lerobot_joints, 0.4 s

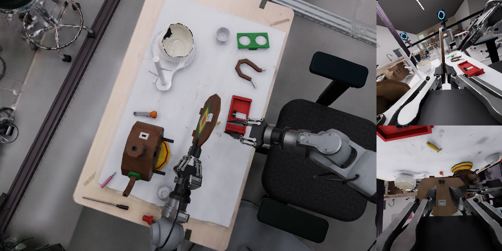R joints 36 -38 -92 122 -116 12 20, 364 -405 161, 80 33 -50, -34 94 7, 35. L joints 42 -81 27 -92 -2 2 17, 412 -309 157, 34 -94 -7, -90 -30 -32, 6. Camera 399 -233 1037, 8 -11 -99, -78 -62 1
{"right_j1.pos": 36.4, "right_j2.pos": -38.0, "right_j3.pos": -91.7, "right_j4.pos": 121.6, "right_j5.pos": -116.5, "right_j6.pos": 12.0, "right_j7.pos": 20.5, "right_grip.pos": 34, "left_j1.pos": 41.9, "left_j2.pos": -81.0, "left_j3.pos": 26.9, "left_j4.pos": -91.6, "left_j5.pos": -2.4, "left_j6.pos": 1.7, "left_j7.pos": 16.8, "left_grip.pos": 6}

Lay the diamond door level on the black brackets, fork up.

{"right_j1.pos": 37.8, "right_j2.pos": -35.2, "right_j3.pos": -94.3, "right_j4.pos": 120.8, "right_j5.pos": -115.9, "right_j6.pos": 11.4, "right_j7.pos": 17.9, "right_grip.pos": 36, "left_j1.pos": 41.3, "left_j2.pos": -80.6, "left_j3.pos": 28.0, "left_j4.pos": -91.8, "left_j5.pos": -6.2, "left_j6.pos": 2.8, "left_j7.pos": 15.2, "left_grip.pos": 0}
